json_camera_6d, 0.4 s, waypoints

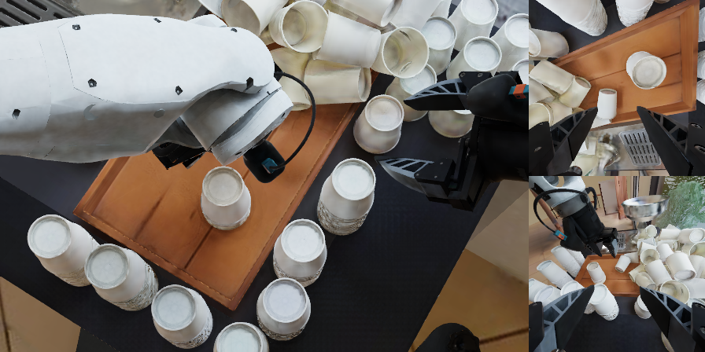R 141 -41 814, -77 -10 62, 42 -82 39, 70. L -50 -60 892, -6 6 100, -77 64 -8, 61. Camera 959, 0 -28 -96
{"right": {"position": [0.141, -0.041, 0.814], "rotation": [-0.470, -0.565, -0.678, 0.424, -0.818, 0.388], "gripper": 0.070}, "left": {"position": [-0.050, -0.060, 0.892], "rotation": [0.638, 0.770, -0.005, -0.768, 0.636, -0.081], "gripper": 0.061}}

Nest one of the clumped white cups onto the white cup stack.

{"right": {"position": [0.141, -0.041, 0.814], "rotation": [-0.469, -0.566, -0.679, 0.423, -0.818, 0.389], "gripper": 0.071}, "left": {"position": [-0.040, -0.077, 0.938], "rotation": [0.503, 0.823, 0.265, -0.831, 0.544, -0.111], "gripper": 0.062}}
